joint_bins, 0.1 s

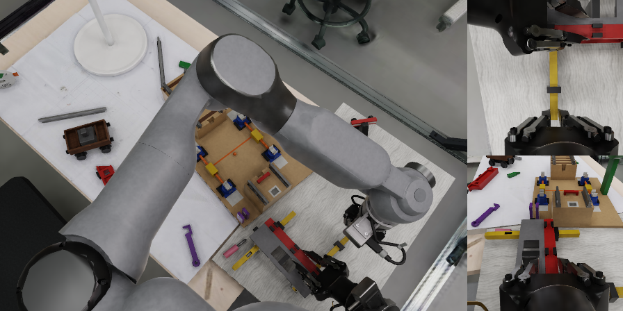R joints -72 62 14 118 -14 -27 -67, 294 13 53, 11 76 -64, 99 -15 0, 30. L joints 152 80 -97 -86 7 -22 65, 413 -49 40, -5 1 -100, 15 99 0, 12. Camera 91 35 1016, 29 24 -93, 64 -77 0

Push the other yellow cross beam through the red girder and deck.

128 128 128 128 128 128 128 74 128 128 128 129 128 127 128 22
